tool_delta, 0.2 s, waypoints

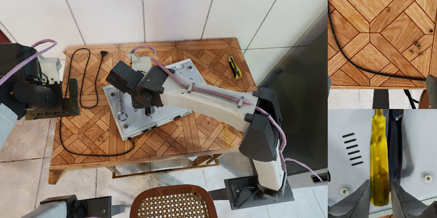R -43 572 328, -10 80 59, 99 -1 17, 18. L -277 507 243, -6 89 46, 99 0 12, 86. Camera 694, 5 89 46, 100 -5 0

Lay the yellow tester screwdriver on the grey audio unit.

R503462505498506505482 L500500500500500500501
